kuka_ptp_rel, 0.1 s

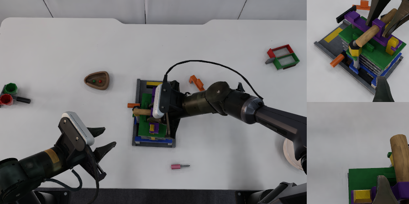R joints 34 95 -49 67 33 -103, 247 -1 176, 9 72 -69, 99 -12 -1, 36. L joints -50 41 -23 -3 22 3, 152 118 255, 50 -64 -59, -78 -63 2, 40. Camera -1 1 858, 38 0 -92, -1 -100 0

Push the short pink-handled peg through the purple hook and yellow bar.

R: PTP_REL {A1 -1.34, A2 -1.93, A3 0.16, A4 -2.37, A5 1.83, A6 2.25}
R: GRIP(35.5)
L: GRIP(40.5)
